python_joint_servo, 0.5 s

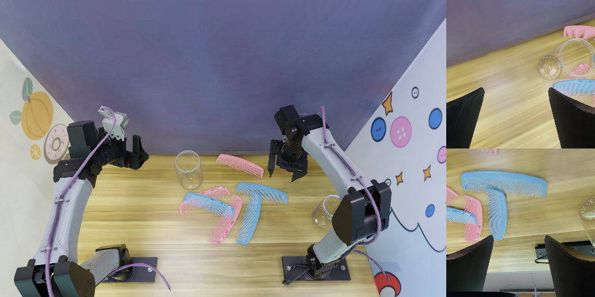R joints 18 93 85 -75 1 30, 264 -206 164, 11 2 -99, -20 -98 -4, 69. L joints 6 64 60 -36 28 11, 312 272 229, 72 -39 -57, -37 -91 15, 87. Camera -143 2 951, 55 -1 -84, -1 -100 1
right.servo_j([0.321, 1.626, 1.480, -1.311, 0.012, 0.524])
right.gripper.move(0.069)
left.servo_j([0.113, 1.116, 1.041, -0.622, 0.485, 0.193])
left.gripper.move(0.087)

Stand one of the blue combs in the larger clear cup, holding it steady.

right.servo_j([0.450, 1.748, 1.388, -1.192, 0.001, 0.758])
left.servo_j([0.085, 1.038, 0.794, -0.314, 0.662, 0.194])
